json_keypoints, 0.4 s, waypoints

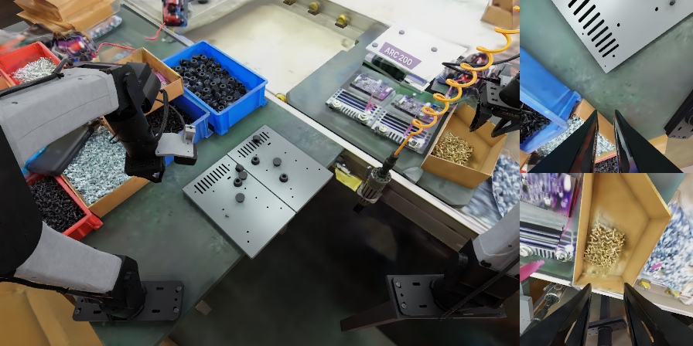R 335 -464 128, -1 1 -100, -38 -92 -1, 44. L 244 279 96, 0 0 -100, -99 -17 0, 24. Camera -91 62 614, 54 -1 -84, -2 -100 0
{"right": {"points": [337.1, -465.2, 248.2, 347.7, -434.0, 128.5, 323.0, -493.1, 128.0]}, "left": {"points": [244.6, 278.4, 216.1, 222.9, 275.0, 96.2, 265.8, 282.5, 96.1]}}

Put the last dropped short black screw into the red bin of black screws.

{"right": {"points": [336.9, -465.1, 248.4, 347.8, -433.4, 128.6, 322.7, -493.5, 128.2]}, "left": {"points": [191.9, 170.9, 206.5, 171.1, 179.7, 86.6, 212.5, 164.2, 86.5]}}
